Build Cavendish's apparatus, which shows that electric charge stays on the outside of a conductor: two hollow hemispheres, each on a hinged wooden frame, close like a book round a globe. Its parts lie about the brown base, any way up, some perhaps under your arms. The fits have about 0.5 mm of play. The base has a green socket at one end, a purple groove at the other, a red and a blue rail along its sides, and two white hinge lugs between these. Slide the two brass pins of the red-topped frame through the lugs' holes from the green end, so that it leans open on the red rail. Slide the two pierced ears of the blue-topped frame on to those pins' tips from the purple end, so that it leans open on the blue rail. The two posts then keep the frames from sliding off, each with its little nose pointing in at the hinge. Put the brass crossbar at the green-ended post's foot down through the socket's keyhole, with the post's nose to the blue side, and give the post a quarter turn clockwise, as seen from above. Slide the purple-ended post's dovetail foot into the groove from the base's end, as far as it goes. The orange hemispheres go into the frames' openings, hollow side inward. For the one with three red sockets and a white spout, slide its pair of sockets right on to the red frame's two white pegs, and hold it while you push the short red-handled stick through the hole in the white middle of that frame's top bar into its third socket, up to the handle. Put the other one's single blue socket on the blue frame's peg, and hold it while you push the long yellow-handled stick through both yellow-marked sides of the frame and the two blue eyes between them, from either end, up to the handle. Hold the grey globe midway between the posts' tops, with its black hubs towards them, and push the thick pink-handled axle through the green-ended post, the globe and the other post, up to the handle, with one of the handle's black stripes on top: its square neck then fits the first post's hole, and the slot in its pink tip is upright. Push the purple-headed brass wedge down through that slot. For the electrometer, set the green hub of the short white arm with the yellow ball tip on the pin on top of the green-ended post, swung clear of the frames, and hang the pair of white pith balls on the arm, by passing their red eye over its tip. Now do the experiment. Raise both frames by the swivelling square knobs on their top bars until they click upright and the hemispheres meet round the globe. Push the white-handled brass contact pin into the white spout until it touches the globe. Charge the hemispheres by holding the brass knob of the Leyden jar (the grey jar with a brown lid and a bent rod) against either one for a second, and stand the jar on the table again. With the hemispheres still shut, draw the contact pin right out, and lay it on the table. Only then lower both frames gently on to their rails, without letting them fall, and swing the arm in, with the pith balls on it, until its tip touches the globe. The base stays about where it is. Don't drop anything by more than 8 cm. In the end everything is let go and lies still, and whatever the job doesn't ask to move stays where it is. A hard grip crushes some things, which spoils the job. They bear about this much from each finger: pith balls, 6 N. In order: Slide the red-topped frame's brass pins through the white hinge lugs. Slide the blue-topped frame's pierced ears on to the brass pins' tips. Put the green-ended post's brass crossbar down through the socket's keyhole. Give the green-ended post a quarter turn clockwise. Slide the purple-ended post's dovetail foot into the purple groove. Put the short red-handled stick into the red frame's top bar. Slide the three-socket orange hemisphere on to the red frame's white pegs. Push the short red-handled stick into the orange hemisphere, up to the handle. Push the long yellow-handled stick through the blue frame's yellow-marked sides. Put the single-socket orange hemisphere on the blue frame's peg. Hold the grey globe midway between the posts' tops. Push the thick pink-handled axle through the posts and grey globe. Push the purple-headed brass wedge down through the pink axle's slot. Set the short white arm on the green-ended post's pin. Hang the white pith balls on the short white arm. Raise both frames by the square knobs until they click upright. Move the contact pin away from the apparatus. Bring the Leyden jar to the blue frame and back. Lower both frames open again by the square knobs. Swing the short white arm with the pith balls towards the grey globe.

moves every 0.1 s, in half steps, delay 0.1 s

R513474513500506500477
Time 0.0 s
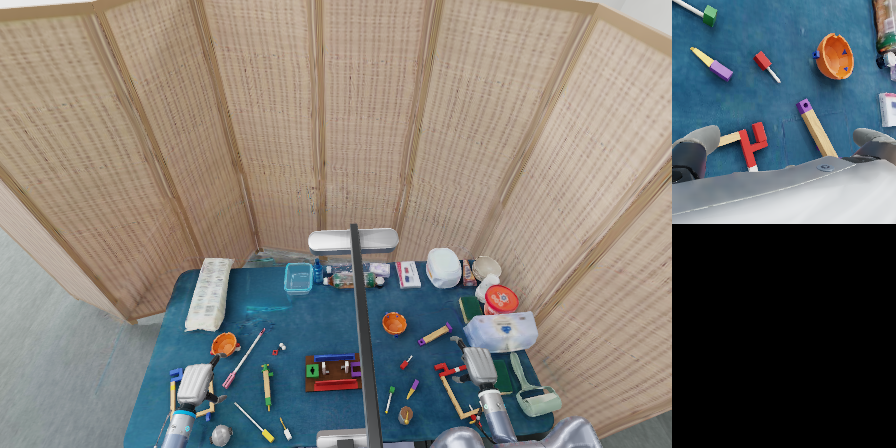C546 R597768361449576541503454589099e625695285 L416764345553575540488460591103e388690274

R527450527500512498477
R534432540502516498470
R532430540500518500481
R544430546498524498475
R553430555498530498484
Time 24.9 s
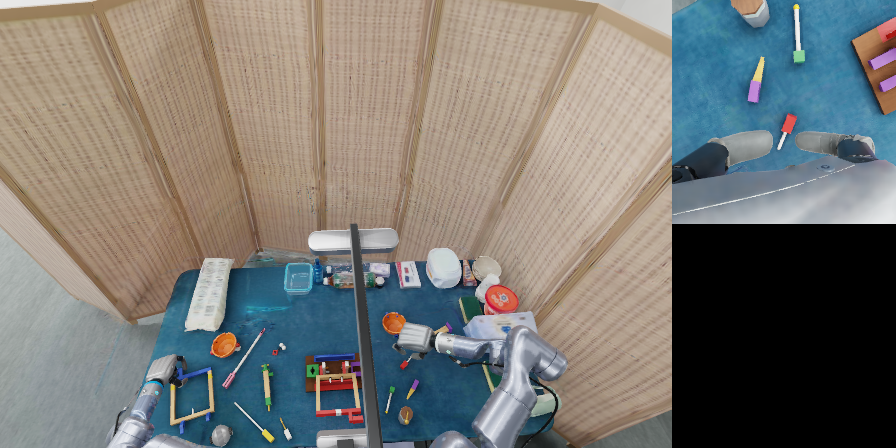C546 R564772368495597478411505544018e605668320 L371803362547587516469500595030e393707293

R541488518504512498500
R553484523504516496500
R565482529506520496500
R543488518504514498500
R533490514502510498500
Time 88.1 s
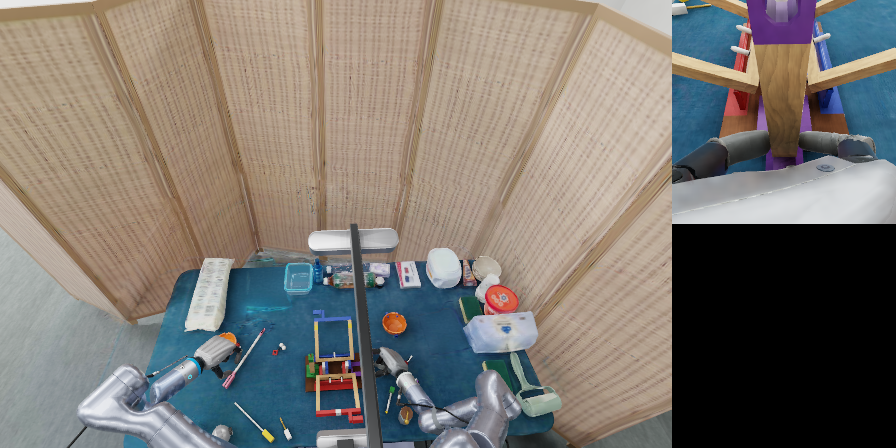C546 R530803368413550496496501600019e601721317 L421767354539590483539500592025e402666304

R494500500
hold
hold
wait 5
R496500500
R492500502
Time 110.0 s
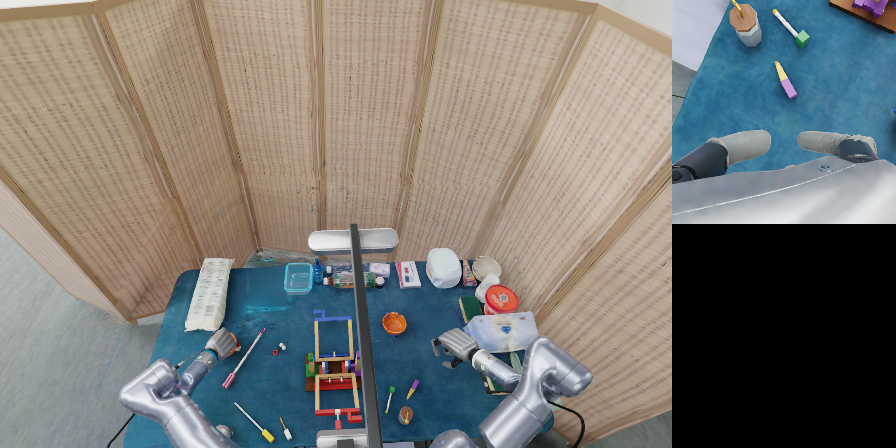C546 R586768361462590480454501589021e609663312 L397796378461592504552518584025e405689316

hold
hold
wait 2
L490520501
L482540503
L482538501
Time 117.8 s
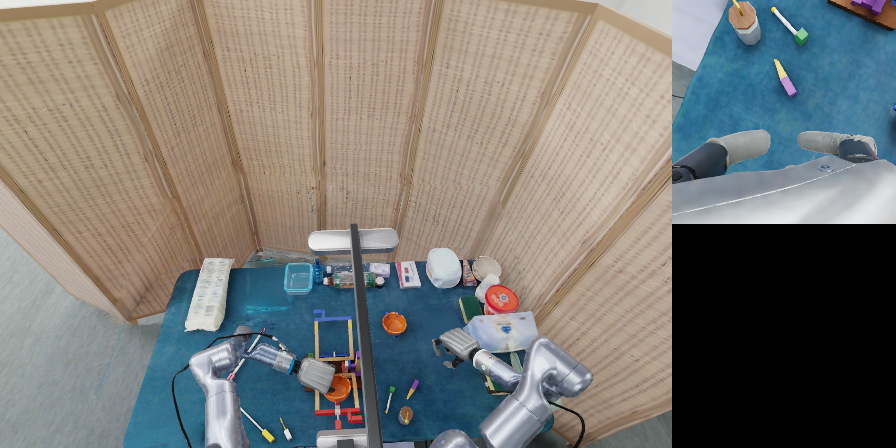C546 R586768361462590480454500589022e609663312 L493789349519598509588487455004e433700333

L500510496
L500504498
hold
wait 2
L498508498498500500500
L498512496
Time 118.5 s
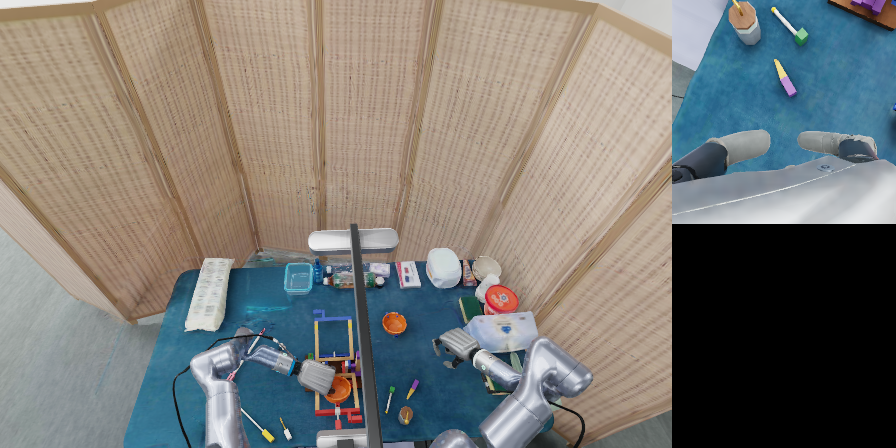C546 R586768361462590480454500589022e609663312 L493790349519598509588487455004e433702333

L500516494
L500514492
L500512494
L498512496
L498514496
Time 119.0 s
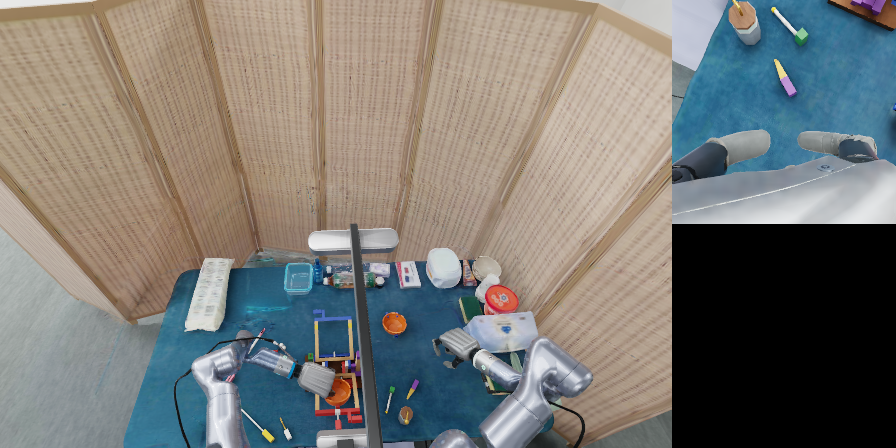C546 R586768361462590480454500589022e609663312 L493793348519598509588487455004e433705332

L498510496
L500504500
hold
hold
L500502500
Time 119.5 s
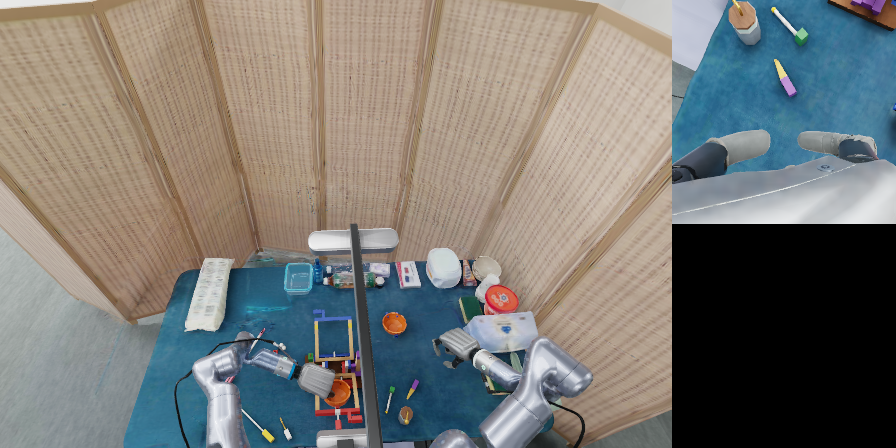C546 R586768361462590480454500589022e609663312 L492794348519598509588487455004e433706332

L500502502
hold
L500502502
hold
L500502502
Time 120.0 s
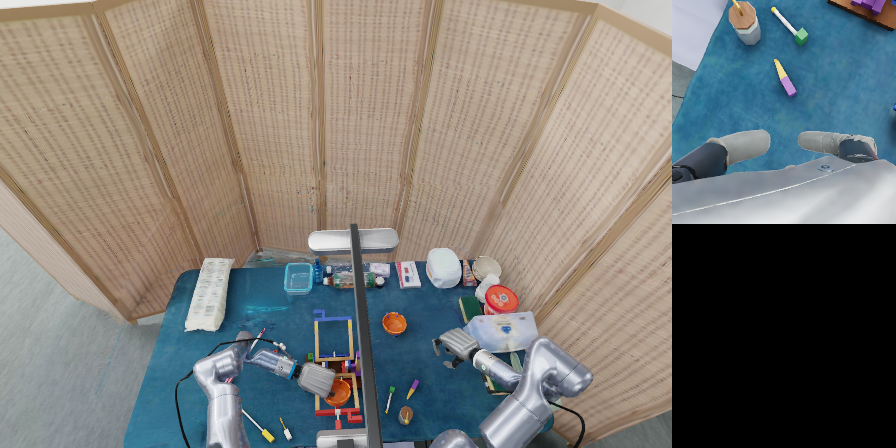C546 R586768361462590480454500589022e609663312 L493794348519598509588487455004e434707332

L500502504
L498502506
L498504508
L497506510
L497506510
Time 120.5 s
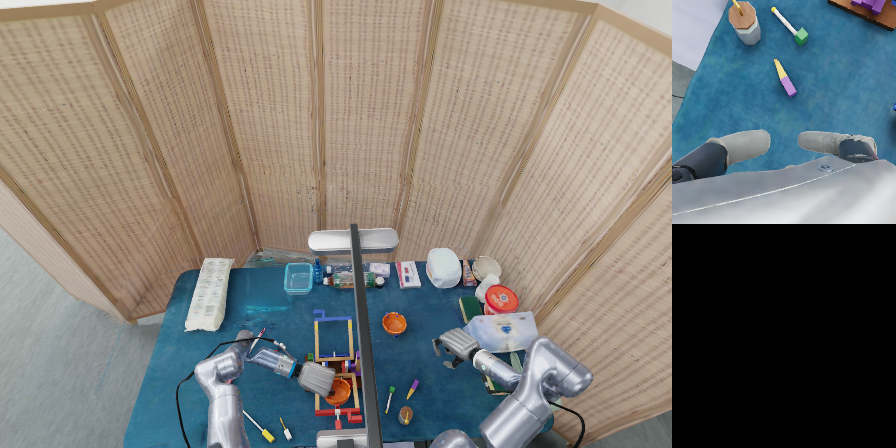C546 R586768361462590480454500589022e609663312 L493795350519598508588486455004e434708332

L500504508
L500502504
hold
hold
hold
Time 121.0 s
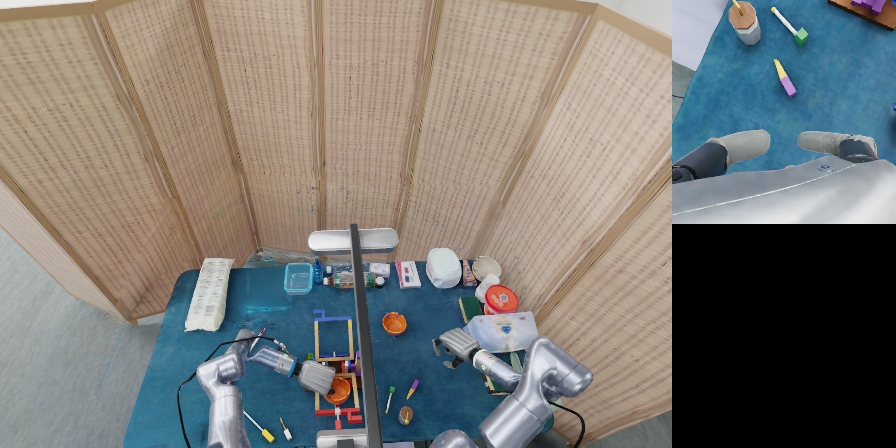C546 R586768361462590480454500589022e609664312 L493795350519598508588486455004e435710331

R473500485504492500496
R447500469508482500500
R440498465506482504500
R442498465506482504495
R440498463508480502495
R440500465506480502500
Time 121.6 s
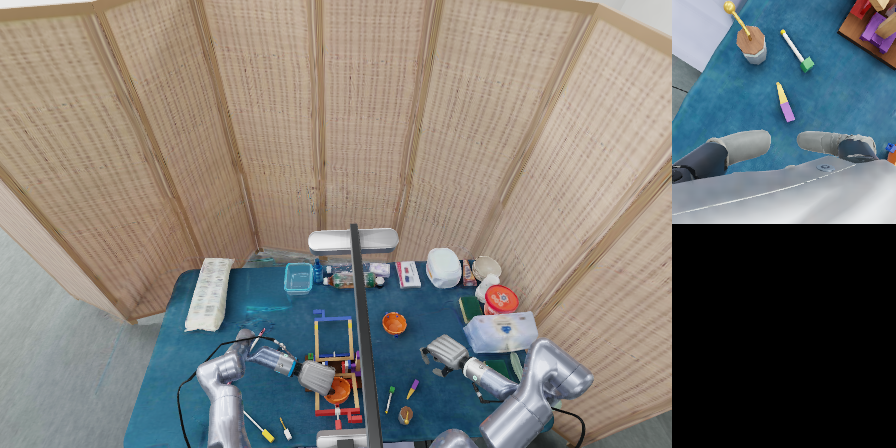C546 R571768352466592480438494578018e610666312 L493795350519598508588486455004e435710331

R442500467506482502495
R438498465508480502494
R440498465506482504500
R442500465506482504500
R440502463508480502500
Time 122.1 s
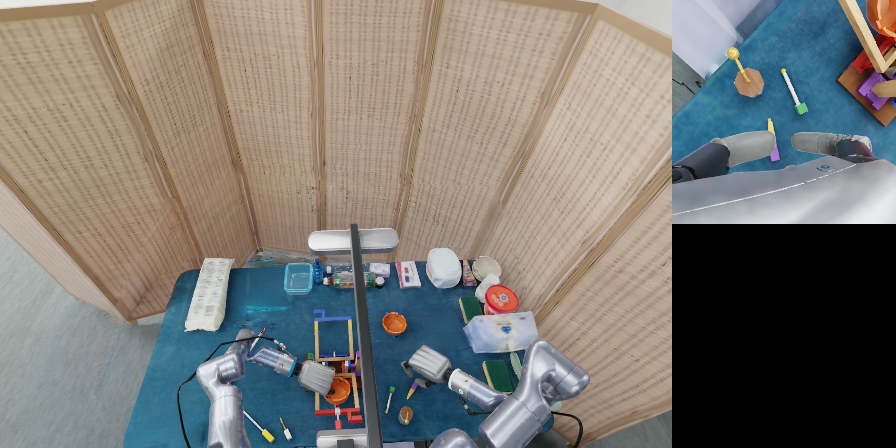C546 R559768344468593480427489568012e611669314 L492795350519598508588486455004e435710331

R440502465506480502500
R440504465506480502500
R438506463508480502500
R440506465506482502500
R442508465504482502495
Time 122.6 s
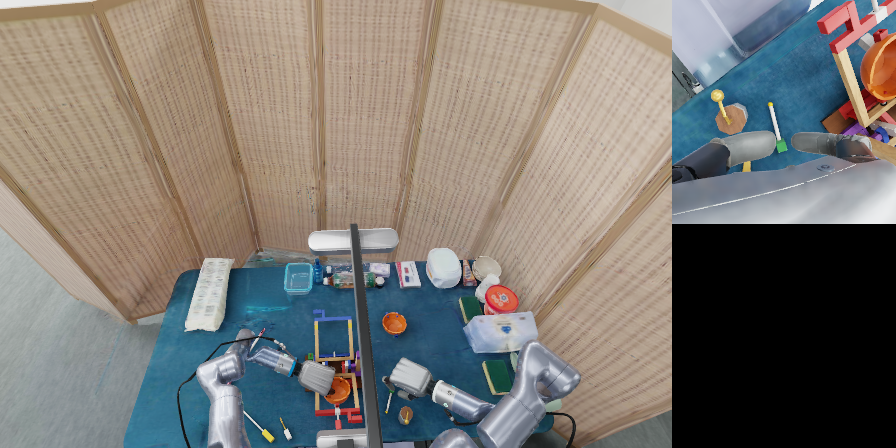C546 R542770335471594482416484551009e611677317 L492795350519598508588486455004e435710331

R440512463506480502495
R444510465506480502500
R442512465506482502500
R440514465508480502500
R442514463504482502500
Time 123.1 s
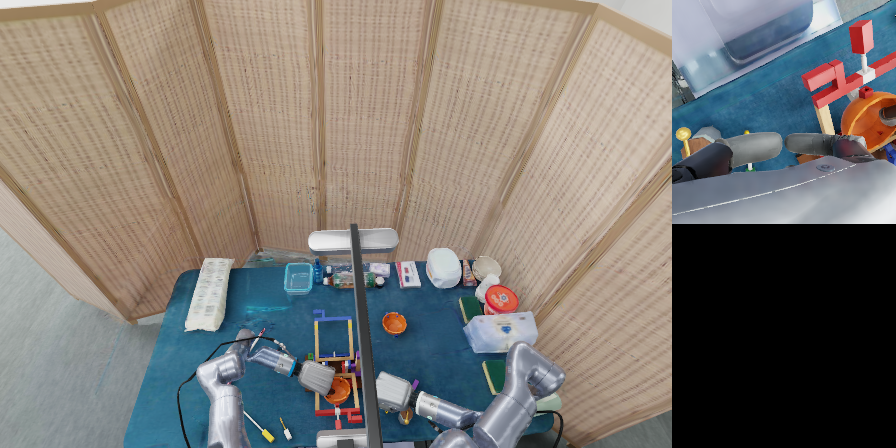C546 R528774326473595483408480535002e609687321 L492795350519598508588486455004e435710331

R444516465504480502500
R440516465506480502500
R444516467506482502500
R446514467504482502500
R451514472506484500500
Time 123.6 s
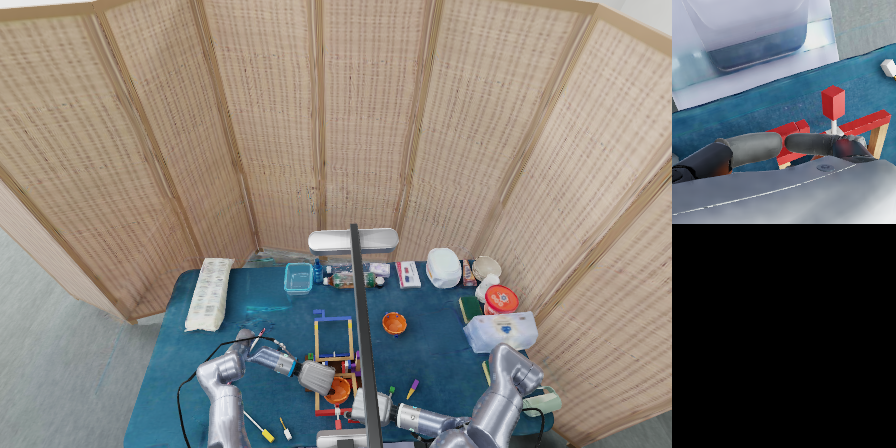C546 R516777318474595484405478520002e605696324 L492795350519598508588486455004e435710331

R459512476506486500500e486532507
R471510481502490500500
R477508487502492500500
R479506489502492500500
R481504489502494500500
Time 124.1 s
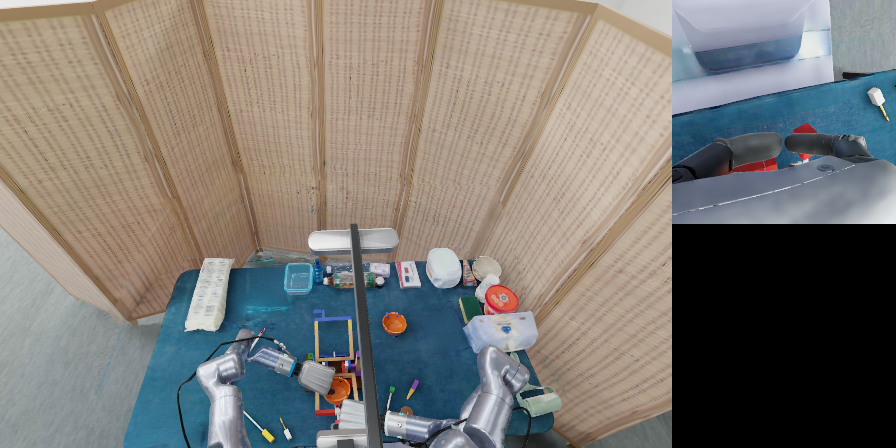C546 R508780314476596485403477509002e601703327 L492795350519598508588486455004e435710331

R484504491502496500500
R486504491502496500500
R486504493502494500500
R488504493
R488504493502496500500
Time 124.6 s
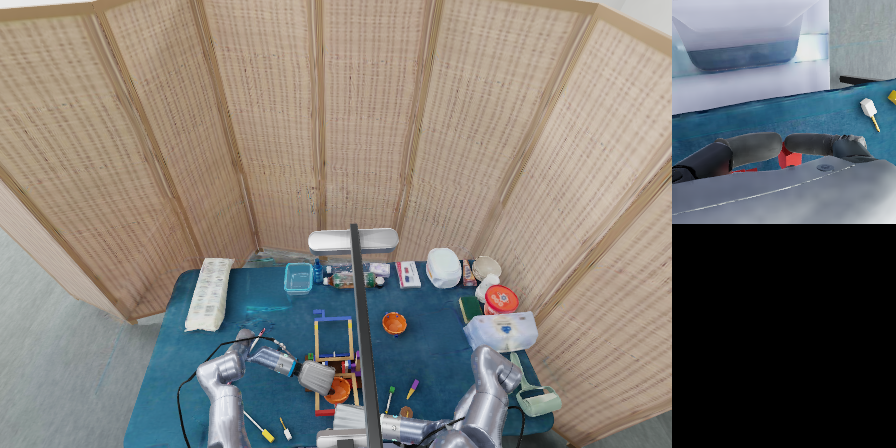C546 R504781312476596485403477505002e599705328 L492795350519598508588486455004e435710331

R492502496
hold
hold
hold
R500504506
R499506510
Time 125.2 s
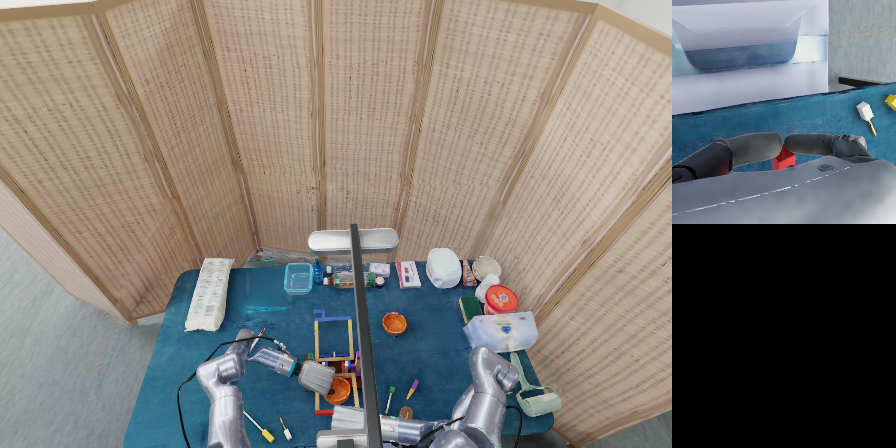C546 R504781312476596485403477505002e598706328 L492795350519598508588486455004e435710331

R499506510
R498504508
R499504514
R501504514
R500500500500500500500
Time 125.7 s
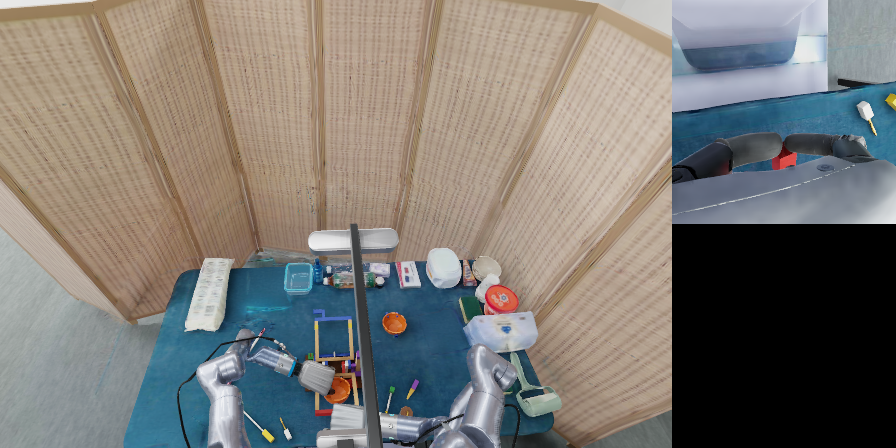C546 R503782313476596484403476504002e597705329 L492795351519598508588487455004e435710331

R500500500
hold
hold
R504500506
R505500510502504498500
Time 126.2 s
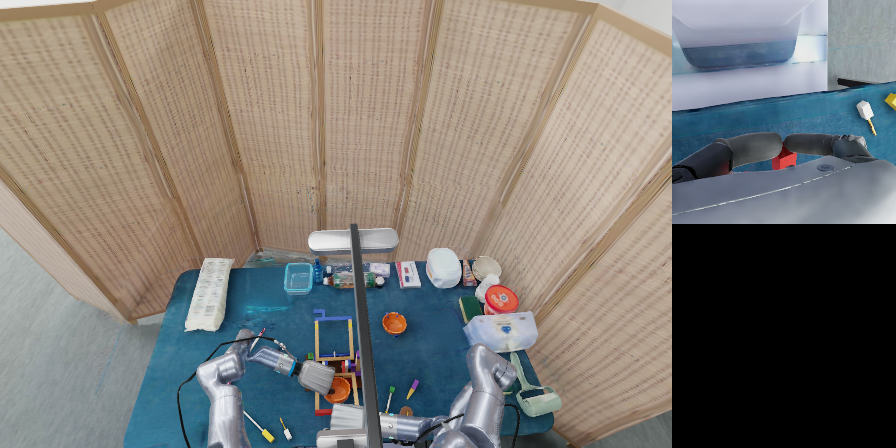C546 R503782313476596484403476504002e597705329 L492795351519598509588487455004e435710331

R503504514
R501506516
R499502510
R499502512
R499504516
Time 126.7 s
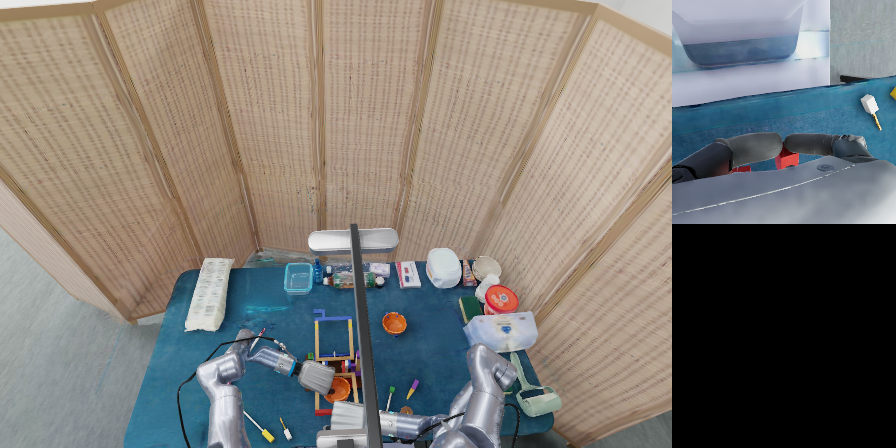C546 R503783315477596484403477505002e597705329 L492795351519598509588487455004e435710331

R499504516
R500500500500500500500
R500500500
hold
hold
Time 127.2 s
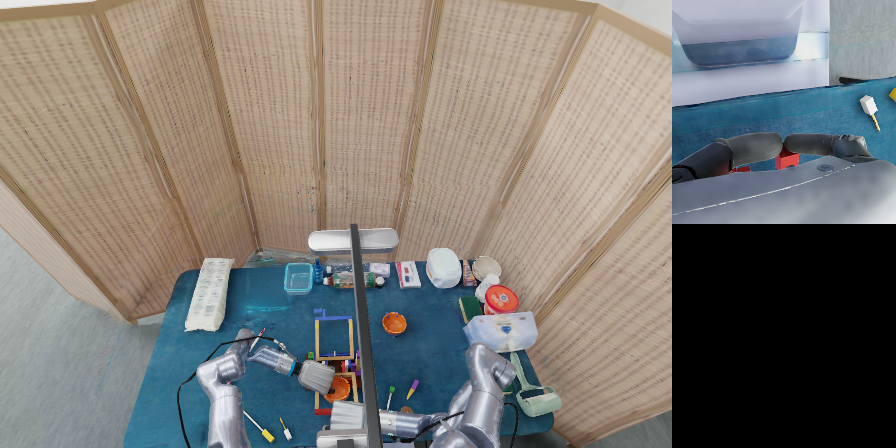C546 R503783315477596485403477505002e596705329 L492795351519598509588487455004e435710331

R500498504
R498496506502504500500
R497500510
R497502516
R499502516
R500500500500500500500
L500500496
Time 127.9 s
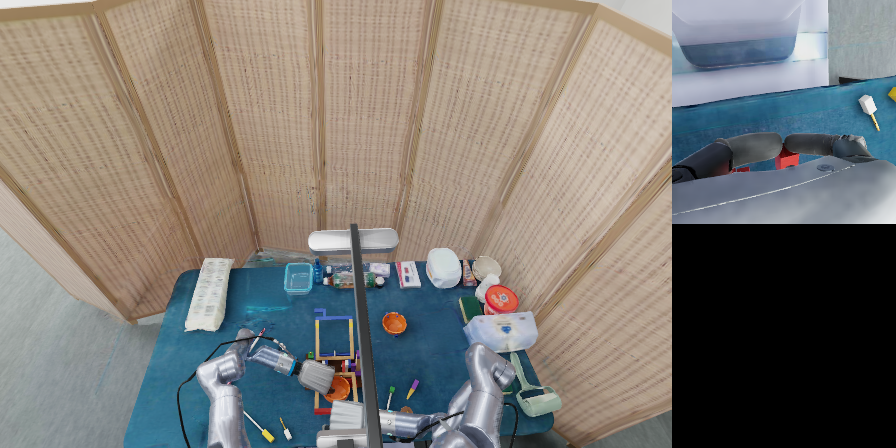C546 R503783315476596484403477505002e596705329 L492795351519598509588487455004e435710331

L500500496
L500500496
R500498504502502500500 L500500496
R500496504504504500500 L500500496
R497498510 L500500496
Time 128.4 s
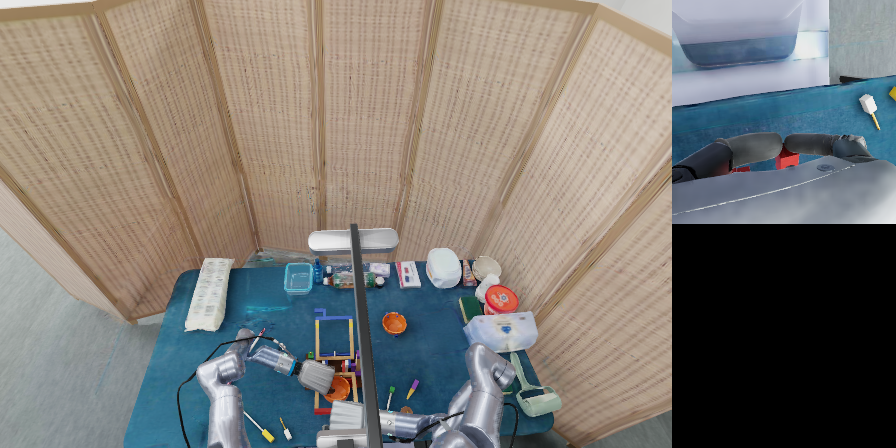C546 R503783315477596486403477505002e596705329 L492795351519598509588487455004e435710331

R497502514 L500500496
R499502514 L500500496
R499502516 L500500496
R500500500500500500500 L500500496
L500500494
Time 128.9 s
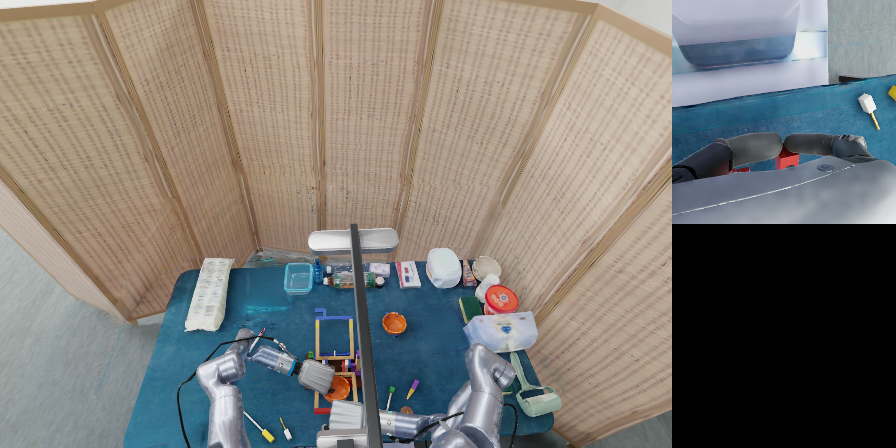C546 R502783315476596484403477506002e596706329 L492795351519598509588487455004e435710331

L500500494
L500500494
R500498504 L500500494
R500496508502504500500 L500500494
R499498512 L500500494
R497500518 L500500494
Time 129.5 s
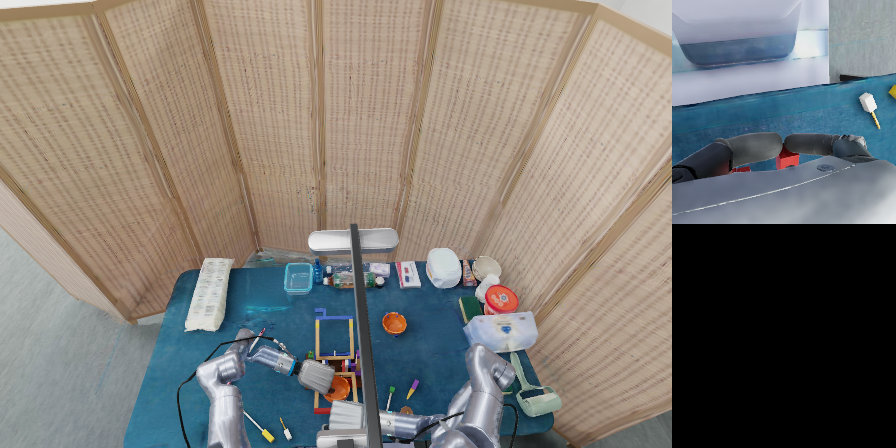C546 R502783315476596485403477507002e596706329 L492795351519598509588487455004e435710331

R497502516 L500500494
R500500500500500500500 L502500494
R500500500 L502500494
L502500494
L500500494
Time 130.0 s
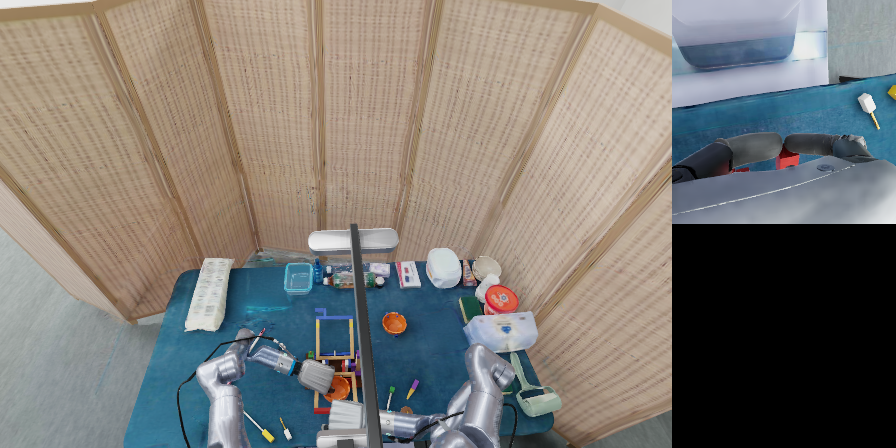C546 R502783315476596484403477507002e596706329 L492795352519598509588487455004e435710331

R500498506502502500500 L500500494
R500494508504504500500 L502500494
R499498512 L502500494
R499500518 L502500494
R499502516 L502500494
R499502518 L502500494
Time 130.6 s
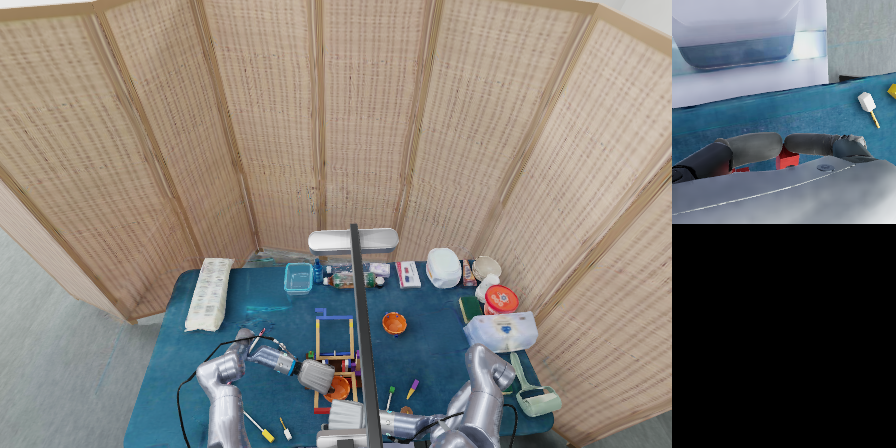C546 R502783315476596484403477507002e596706329 L492795352519598509588487455004e435710331

R500500500500500500500 L502500494
L502500492
L502500492
L502500492
R500498504502502500500 L502500492
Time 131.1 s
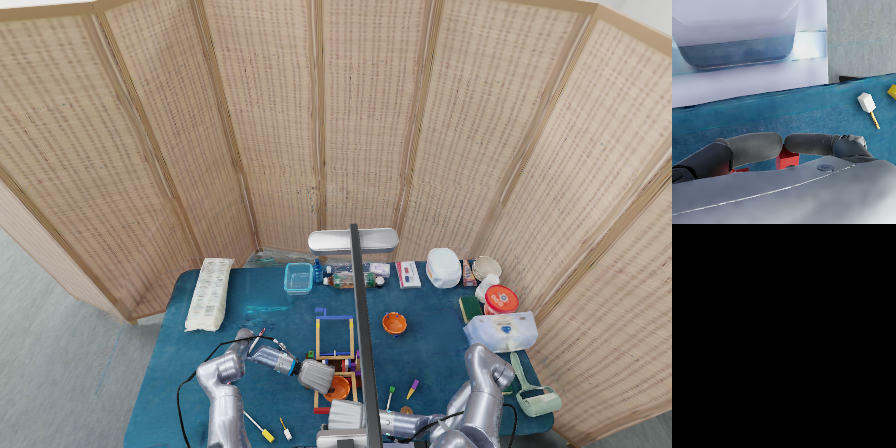C546 R502783315476596484403477507002e596706329 L492795352519598510589487455004e434710331

R500494508504504500500 L502500492
R499498512 L502500492
R499500516 L502500492
R499502516 L502500492
R499502518 L502500492
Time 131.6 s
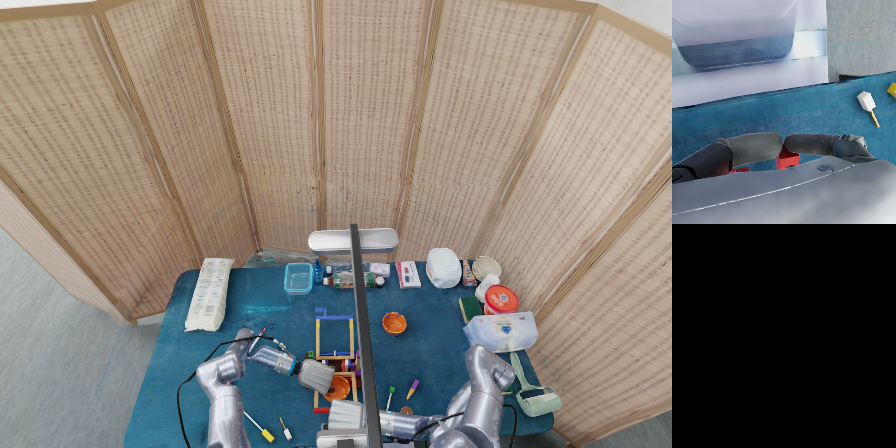C546 R502783316476596484403477507001e596706329 L492795352519598510589487455004e434710331

R500500500500500500500 L502500492
L502500492
R502500500 L502500492
L502500492
L502500492
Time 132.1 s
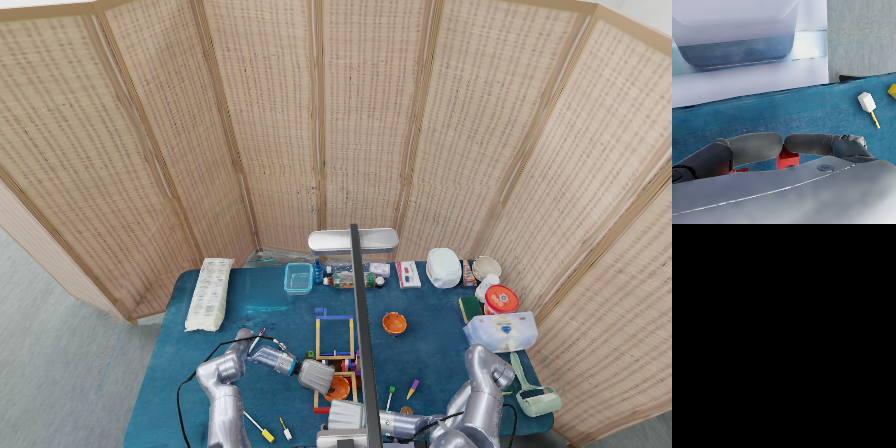C546 R502783315476596484403477507001e596706329 L492795352519598510589487455004e434710331

L502500492
L502500492
R500496504 L502500492
R500492506504504500500 L502500492
R499496510 L502500492
R497502512 L502500492
R497502510 L502500492
R498500508 L502500492
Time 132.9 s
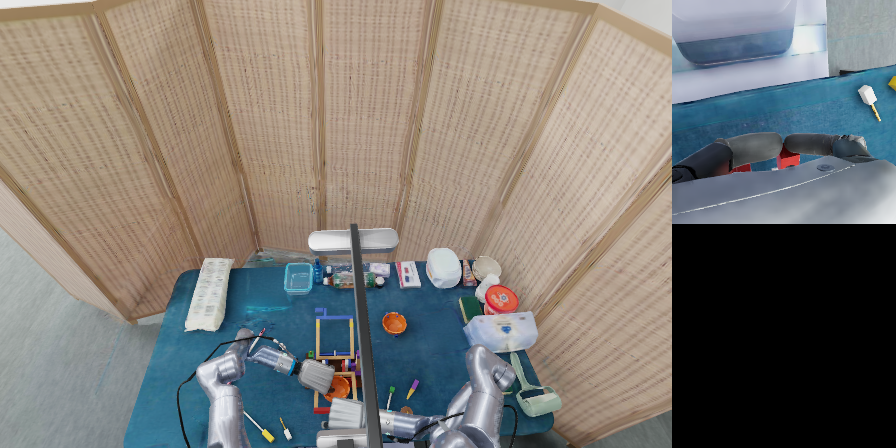C546 R502783317476596486403477509001e596706329 L492795352519598510589487455004e434710331

R498500508 L502500492
R498502508 L502500492
R499502510 L502500492
R499502514 L502500492
R500500500500500500500 L502500492
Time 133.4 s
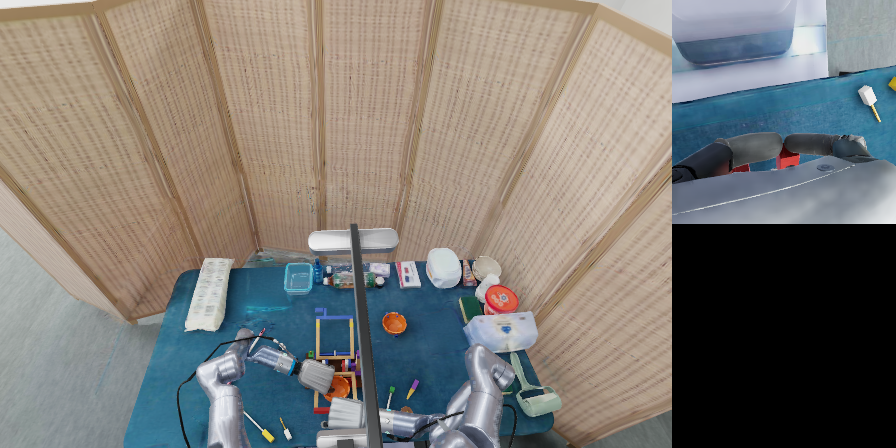C546 R502783317476596485403477508001e596706329 L492795352519598510589487455004e434710331

L502500492
L502500492
L502500492
L502500492
R498496498 L502500492
R498494496 L502500492
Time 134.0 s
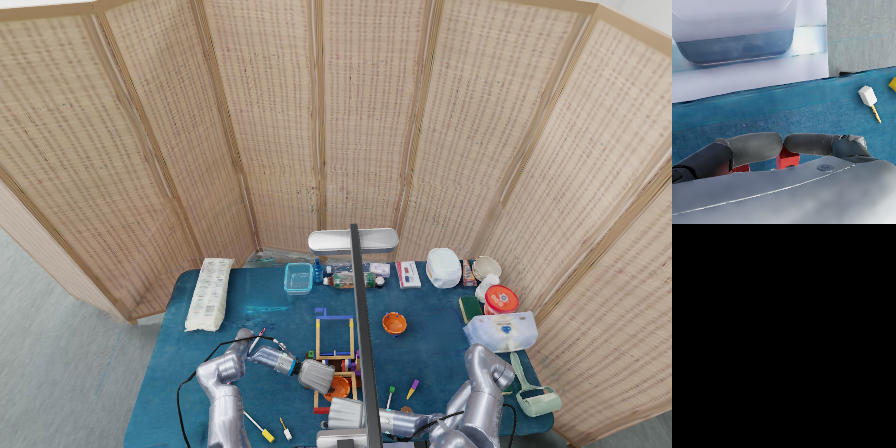C546 R502783317476596486403477508001e596706329 L492795352519598510589487455004e434710331

R498494496 L502500492
L502500492
L502500492
L502500492
L502500492
L502500492
L502500492
L502500492
L500500496496504500500
L500500498494506500500
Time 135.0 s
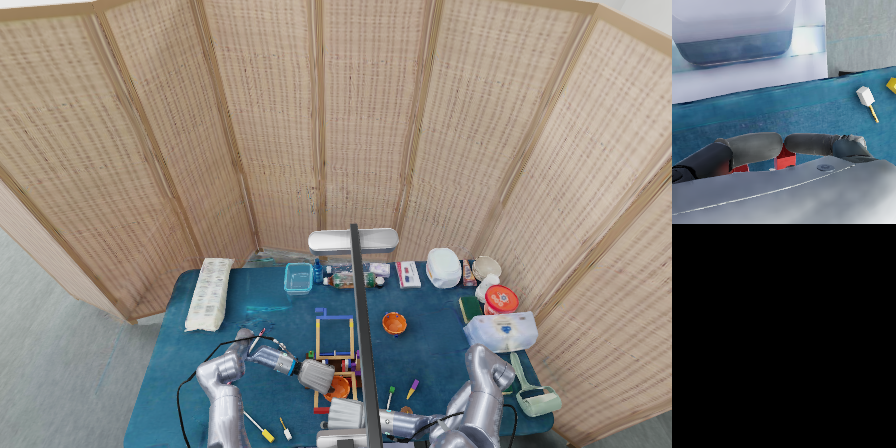C546 R502783317476596486403477508001e596706329 L492795352519598508588486455004e435712331

L500500502494506498500
L500500504496504498500
hold
hold
hold
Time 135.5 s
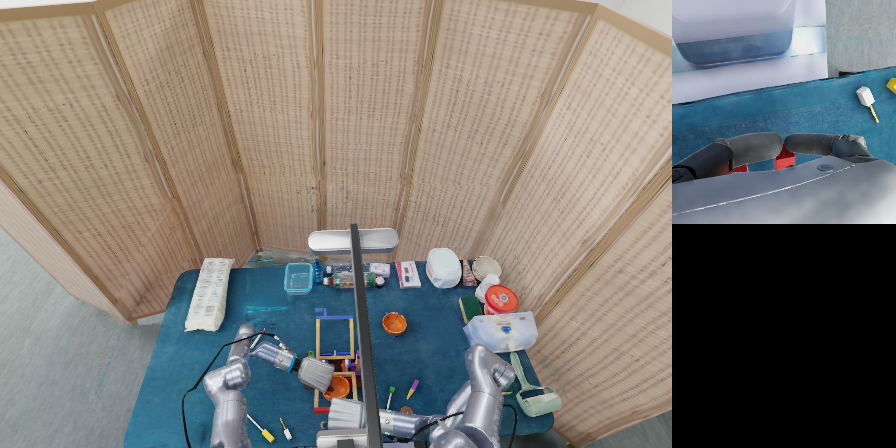C546 R502783317476596485403477508001e596706329 L492795352520598505587484453004e437718329

hold
R500502504
R500504506502500500500
R500504508
R500502506
R500502508
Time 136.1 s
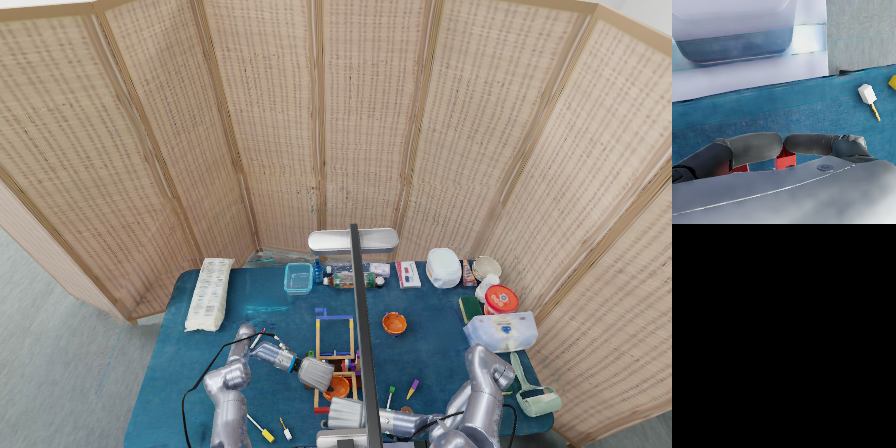C546 R502783318476596486403477509001e596706329 L492795352520598505587484453004e437718329

R500502508
R499502510
R499504512
R499504514
R501504514
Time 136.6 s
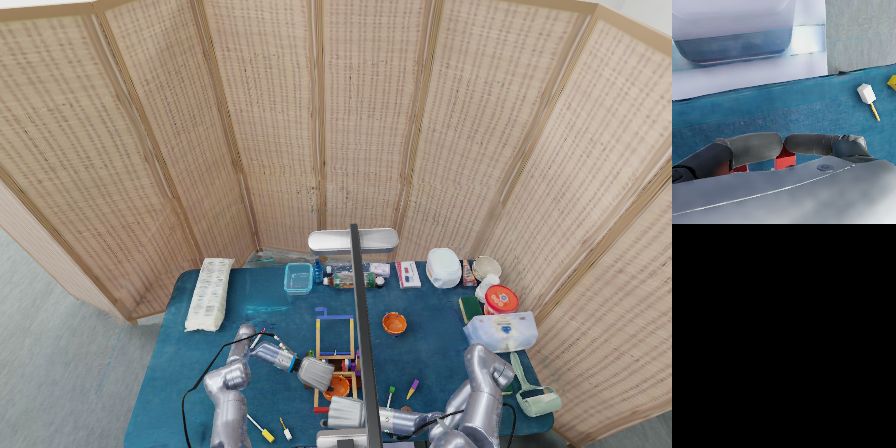C546 R501784318476596485403477508001e596706329 L492795352520598505587485453004e437718329

R500500500500500500500
R500500500
hold
hold
R502498498
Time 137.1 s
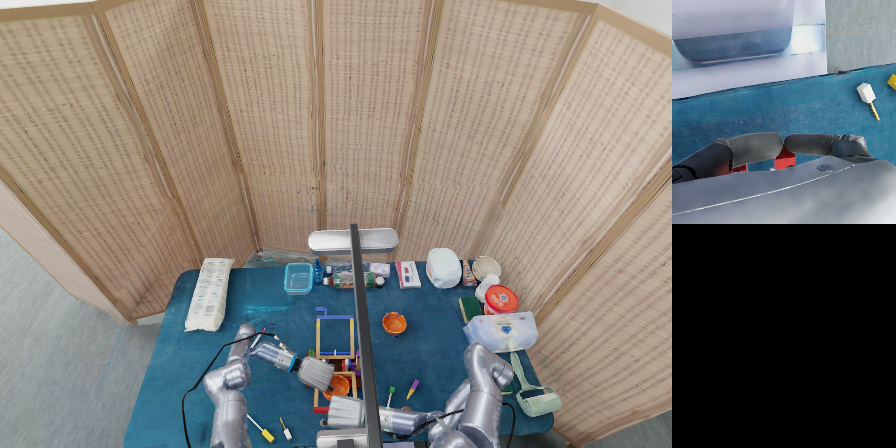C546 R501784318476596485403477508001e596706329 L492795352520598505587485453004e437718329

R502498494502502500500
R502498494
R500500494
hold
hold
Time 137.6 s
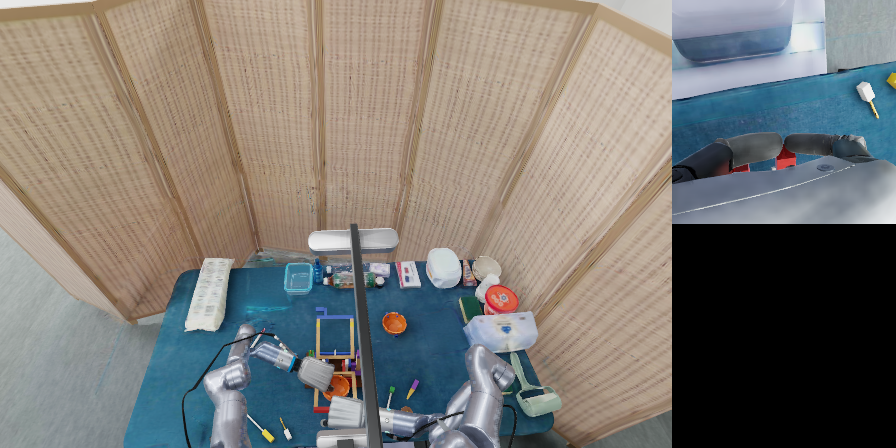C546 R502783318475596486403476509001e596707329 L492795352520598505587485453004e437717329

L500502500502502500500
L500502502506502500500
Le494480508
hold
hold
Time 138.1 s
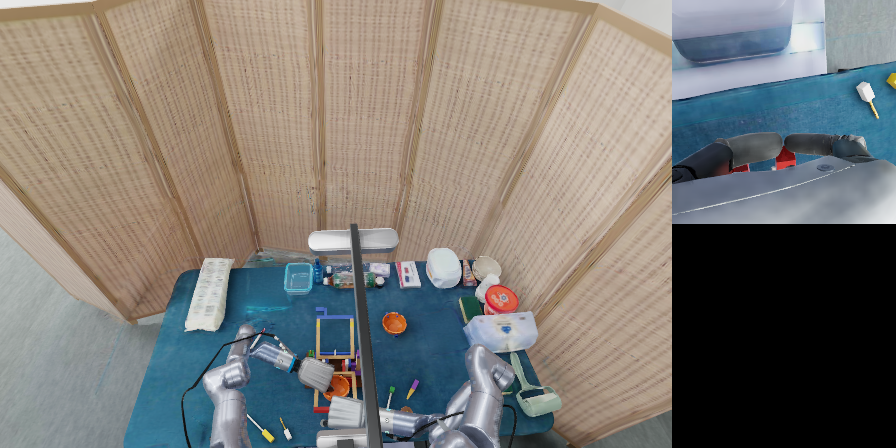C546 R502783318475596486403476509001e596707329 L492795352520598507587486452004e437717329

hold
R500502504
R500502508
R500502508
R500502508
